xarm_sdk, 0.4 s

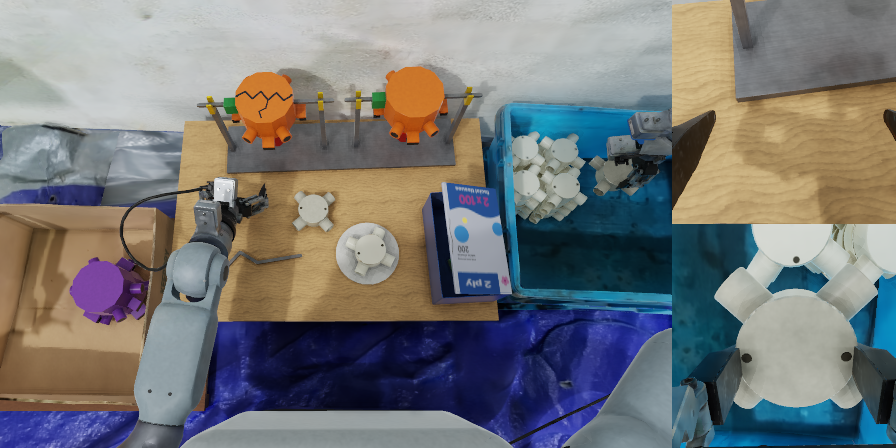R 537 -598 219, -1 -1 -100, 100 -1 -1, 62. L 532 224 205, 79 -9 -60, -11 -99 0, 101. Camera 143 1 1184, 28 1 -96, 0 -100 -2
right.set_servo_cartesian([537.0, -597.8, 219.0, -179.6, 0.5, 89.5])
right.set_gripper_position(519)
left.set_servo_cartesian([532.1, 224.2, 204.9, -179.7, -52.8, -6.7])
left.set_gripper_position(850)

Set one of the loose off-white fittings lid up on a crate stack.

right.set_servo_cartesian([537.8, -546.4, 204.6, -179.1, -0.1, 89.5])
right.set_gripper_position(177)
